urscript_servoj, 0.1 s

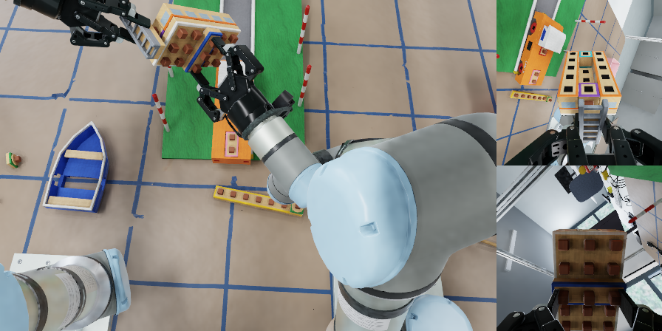R joints 113 -66 132 -255 -72 130, 442 50 348, 75 64 15, -30 54 -79, 77. L joints -72 -78 -98 -117 38 11, 428 150 423, 2 -82 -57, 31 -54 78, 32. Camera -4 -44 900, 39 1 -92, 5 -100 1
servoj([1.9805, -1.1565, 2.2989, -4.4506, -1.2569, 2.2626]) # right
rq_move(30) # right
servoj([-1.2574, -1.3601, -1.7143, -2.0354, 0.6641, 0.1868]) # left
rq_move(162) # left

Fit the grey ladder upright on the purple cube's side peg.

rq_move(145) # right
servoj([-1.2622, -1.3740, -1.7104, -2.0383, 0.6605, 0.1925]) # left
rq_move(255) # left
